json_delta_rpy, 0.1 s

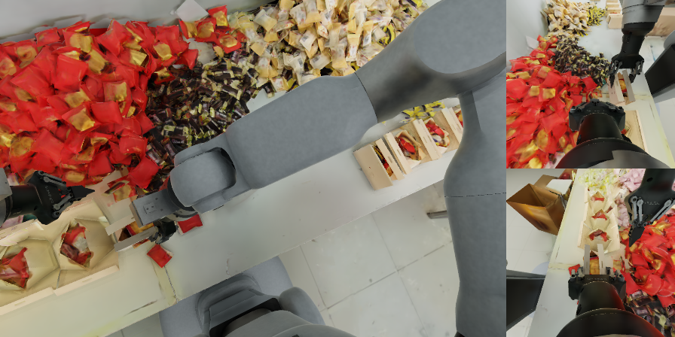R 316 133 94, -3 47 -88, 100 8 0, 60. L 416 201 132, 2 -52 -85, -100 -5 0, 0. Camera 265 38 801, 11 -25 -96, -37 -91 19

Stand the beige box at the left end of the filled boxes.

{"right": {"position": {"x": 0.1, "y": -6.4, "z": 13.1}, "rotation": {"roll": -0.1, "pitch": 0.1, "yaw": -0.7}, "grip": 0.58}}
